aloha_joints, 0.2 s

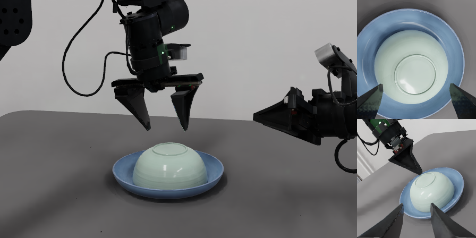R joints 4 87 33 35 -59 10, 346 -129 147, 44 87 -22, 75 -49 -45, 30. L joints -30 135 135 -76 8 -10, 431 39 107, 10 -21 -97, -36 -92 16, 73. Camera -331 -111 344, 95 16 -28, 16 -99 0
[-0.531, 2.364, 2.348, -1.330, 0.142, -0.176, 0.81, 0.063, 1.511, 0.571, 0.616, -1.031, 0.172, 0.34]

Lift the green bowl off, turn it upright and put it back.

[-0.603, 2.407, 2.432, -1.379, -0.003, -0.219, 0.80, 0.031, 1.484, 0.399, 1.070, -1.073, 0.133, 0.33]
